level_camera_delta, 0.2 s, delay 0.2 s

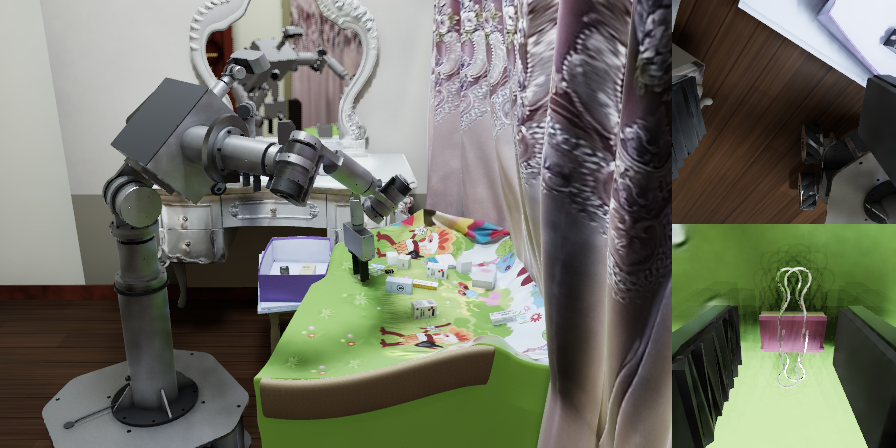R 82 823 1777, 8 100 4, 39 1 -92, 42. L -323 640 2182, -1 100 -1, 60 0 -80, 72. Camera 852, 0 34 94, 100 0 0

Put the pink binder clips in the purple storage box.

R500509500499499500492 L502500498500500500500
